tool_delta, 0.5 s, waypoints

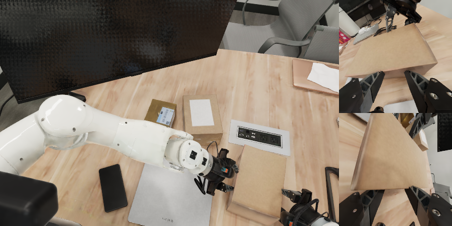R 356 761 217, -22 67 71, 22 -67 71, 44. L 216 753 275, 74 67 -8, -38 31 -87, 45. Camera 839, 0 81 59, 100 0 0

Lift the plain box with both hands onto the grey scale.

R515522484499501499499 L528493481500502500501
